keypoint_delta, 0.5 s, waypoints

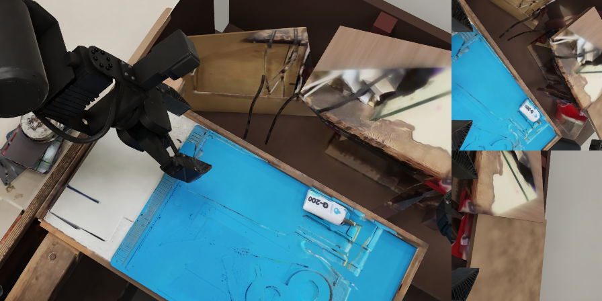R 404 772 146, 29 59 75, 93 0 -36, 108. L -36 749 229, 58 82 -5, 30 -27 -92, 108. Camera 878, 0 96 28, 100 0 0

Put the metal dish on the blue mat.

L372510532461552533357526475
